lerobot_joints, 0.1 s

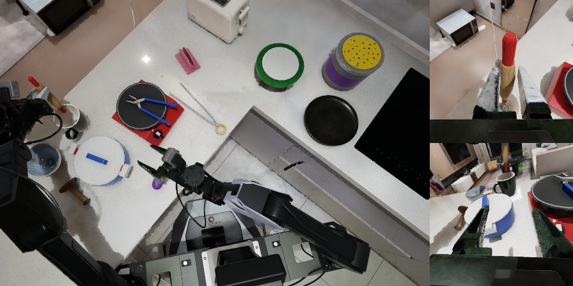R joints 56 150 -87 -67 -5 10, 381 203 160, 63 78 -3, 74 -61 -30, 59. L joints 21 131 -113 1 -29 10, 610 470 242, 89 -16 -42, -18 -98 1, 24. Camera 206 25 933, 23 -4 -97, -17 -98 0
{"right_j1.pos": 56.2, "right_j2.pos": 149.5, "right_j3.pos": -87.4, "right_j4.pos": -66.5, "right_j5.pos": -4.9, "right_j6.pos": 10.2, "right_grip.pos": 58, "left_j1.pos": 21.3, "left_j2.pos": 131.4, "left_j3.pos": -113.4, "left_j4.pos": 0.6, "left_j5.pos": -28.9, "left_j6.pos": 9.8, "left_grip.pos": 24}

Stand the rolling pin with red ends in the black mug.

{"right_j1.pos": 56.2, "right_j2.pos": 149.5, "right_j3.pos": -87.4, "right_j4.pos": -66.5, "right_j5.pos": -4.9, "right_j6.pos": 10.2, "right_grip.pos": 59, "left_j1.pos": 21.5, "left_j2.pos": 131.6, "left_j3.pos": -113.8, "left_j4.pos": 0.6, "left_j5.pos": -29.1, "left_j6.pos": 10.1, "left_grip.pos": 0}
